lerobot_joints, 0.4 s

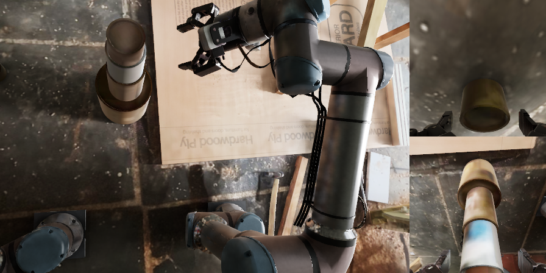R joints 87 -90 74 -71 -51 -93, 480 -28 494, 0 64 -77, -100 0 0, 87. L joints 115 -58 103 -140 -124 84, 566 547 33, 29 -50 -82, 87 50 0, 88. Camera 185 97 1118, 14 -27 -95, -3 -96 27
{"right_j1.pos": 86.9, "right_j2.pos": -90.3, "right_j3.pos": 73.5, "right_j4.pos": -70.7, "right_j5.pos": -50.8, "right_j6.pos": -93.5, "right_grip.pos": 99, "left_j1.pos": 114.6, "left_j2.pos": -57.5, "left_j3.pos": 103.5, "left_j4.pos": -139.9, "left_j5.pos": -124.3, "left_j6.pos": 84.1, "left_grip.pos": 100}

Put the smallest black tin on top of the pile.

{"right_j1.pos": 86.9, "right_j2.pos": -90.3, "right_j3.pos": 73.5, "right_j4.pos": -70.7, "right_j5.pos": -50.8, "right_j6.pos": -93.5, "right_grip.pos": 100, "left_j1.pos": 113.1, "left_j2.pos": -54.9, "left_j3.pos": 104.4, "left_j4.pos": -144.2, "left_j5.pos": -124.1, "left_j6.pos": 82.3, "left_grip.pos": 100}
